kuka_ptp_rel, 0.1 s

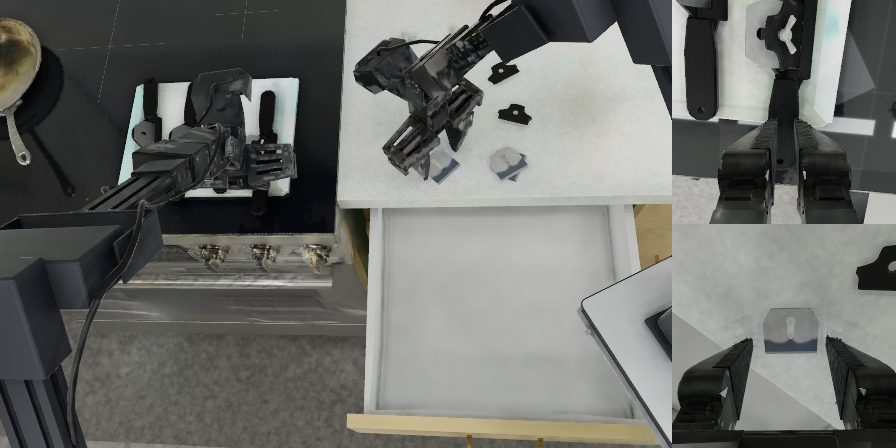R joints 17 39 18 -2 31 -1, 368 -186 24, -1 -1 -100, 30 -96 1, 56. L joints -29 46 1 8 28 -11, 454 61 37, 24 -10 -97, -37 -93 0, 12. Camera 2 3 850, 39 -2 -92, -42 -90 -16

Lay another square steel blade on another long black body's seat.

R: GRIP(57.6)
L: PTP_REL {A1 0.01, A2 -0.55, A3 0.11, A4 -0.10, A5 0.39, A6 0.12}
L: GRIP(11.7)
